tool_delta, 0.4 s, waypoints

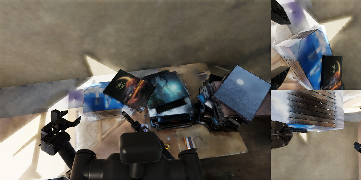R -78 1090 402, -67 2 74, -2 -100 2, 0. L -419 1054 386, 34 60 72, 91 -1 -41, 103. Camera 1349, 1 88 48, 100 -1 0

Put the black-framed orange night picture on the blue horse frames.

R435501411498480500540
